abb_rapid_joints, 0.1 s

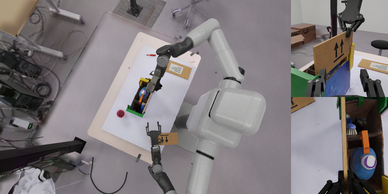R joints 92 46 -86 -108 48 53 53, 364 -33 276, -1 50 -86, 100 1 0, 5. L joints -72 97 128 -122 -58 -51 -23, 276 156 268, 50 -86 8, -87 -50 0, 55. Camera 313 192 1240, 8 -17 -98, -91 -42 0
T_ROB_R: MoveAbsJ [91.9,46.5,-85.5,-108.2,48.1,52.8,53.1], vmax, fine, tool0;
T_ROB_R: g_MoveTo 4.6;
T_ROB_L: MoveAbsJ [-72.2,96.7,128.0,-121.8,-57.8,-51.1,-23.3], vmax, fine, tool0;
T_ROB_L: g_MoveTo 54.9;

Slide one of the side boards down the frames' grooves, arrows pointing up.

T_ROB_R: MoveAbsJ [93.8,46.1,-88.6,-107.9,49.5,51.1,51.8], vmax, fine, tool0;
T_ROB_R: g_MoveTo 0.0;
T_ROB_L: g_MoveTo 55.8;
